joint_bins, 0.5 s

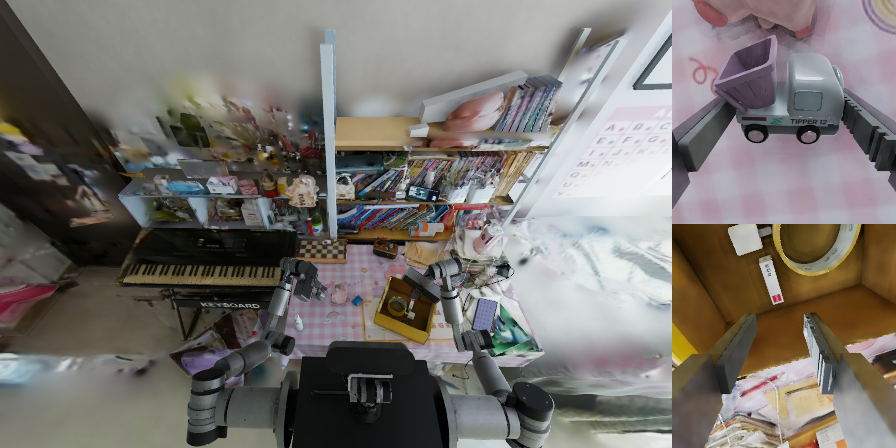R joints 150 -85 -105 -82 15 125 -126, 484 -268 151, 26 -4 -96, 61 78 13, 30. L joints -126 -105 102 -75 -14 100 81, 531 168 60, 11 -38 -92, -96 19 -19, 58. Camera -112 44 1203, 70 4 -72, 4 -100 -2

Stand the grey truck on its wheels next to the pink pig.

128 128 128 128 128 128 128 85 138 137 81 128 85 113 137 108
